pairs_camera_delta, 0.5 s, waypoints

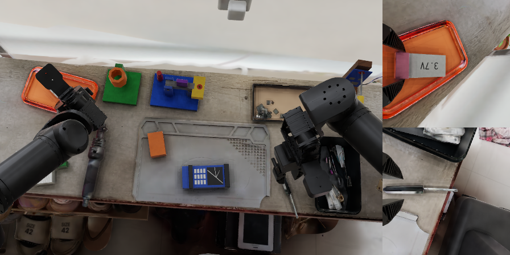R 250 125 1104, 8 50 86, -95 29 -8, 28. L -339 -79 1179, -40 -18 90, 70 -69 18, 39. Camera 1155, 0 -26 -97

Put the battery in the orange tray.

R: position x=+0 y=+1 z=+0 grip=-1 | L: position x=-2 y=+5 z=+13 rotation rx=-0.2 ry=-0.2 rz=-0.2 grip=+13
